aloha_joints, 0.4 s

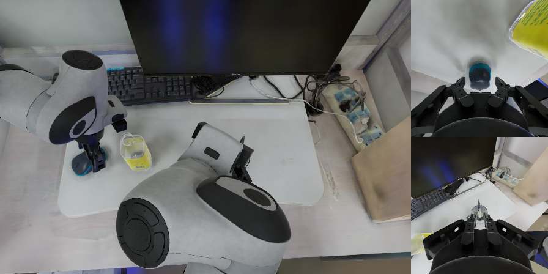R joints -7 -32 58 -154 -17 137 54, 342 -71 261, 48 -40 -78, -63 -77 0, 20. L joints 7 19 -15 -133 28 133 -14, 452 278 86, -20 29 -93, -87 -49 3, 78. Camera 149 2 803, 41 -5 -91, -11 -99 1
[0.121, 0.329, -0.265, -2.318, 0.487, 2.322, -0.251, 0.92, -0.130, -0.564, 1.020, -2.686, -0.289, 2.387, 0.935, 0.23]

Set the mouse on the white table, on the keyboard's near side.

[0.120, 0.246, -0.298, -2.302, 0.416, 2.239, -0.196, 0.91, -0.130, -0.564, 1.020, -2.686, -0.289, 2.387, 0.935, 0.23]
